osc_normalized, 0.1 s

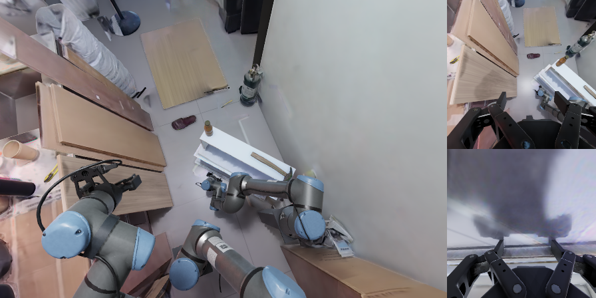R 463 19 7, 27 -35 -90, 79 61 0, 87. L 376 335 1185, 48 2 -88, 0 -100 -2, 87. Camera 188 39 1847, 26 -9 -96, -33 -94 0

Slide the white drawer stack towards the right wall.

[0.006, -0.008, 0.000, 0.003, 0.001, -0.003, -1.00, 0.000, 0.000, 0.000, 0.000, 0.000, 0.000, -1.00]
